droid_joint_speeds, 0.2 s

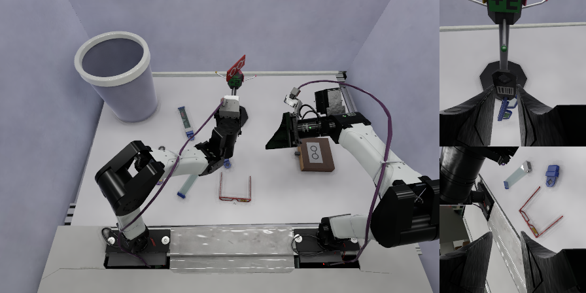R joints 8 79 60 -38 -60 7, 253 -118 211, 15 89 -43, 42 -45 -79, 35. L joints -51 104 56 40 -41 -10, 393 -3 182, 98 -16 -11, -15 -99 7, 25. Camera -112 42 851, 49 0 -87, -1 -100 0

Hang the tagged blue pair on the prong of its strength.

[0.00, 0.00, 0.00, 0.00, 0.00, 0.00, 0.58, 0.01, 0.13, -0.03, 0.37, 0.04, 0.32, 1.00]
